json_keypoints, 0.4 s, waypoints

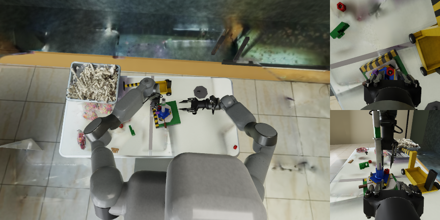R 519 -46 136, 3 90 -43, 100 -3 -1, 44. L 520 100 107, -4 -14 -99, 97 -23 -1, 37. Camera 70 47 1388, 32 0 -95, 5 -100 1
{"right": {"points": [516.0, -154.9, 187.3, 487.2, -45.4, 136.1, 551.2, -47.4, 135.8]}, "left": {"points": [524.4, 116.4, 225.8, 547.6, 93.7, 106.8, 492.3, 106.6, 107.1]}}

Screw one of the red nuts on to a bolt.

{"right": {"points": [515.9, -154.7, 187.2, 486.4, -45.2, 136.1, 551.8, -47.3, 135.8]}, "left": {"points": [522.5, 115.5, 227.0, 546.0, 92.6, 108.1, 490.3, 104.1, 108.5]}}
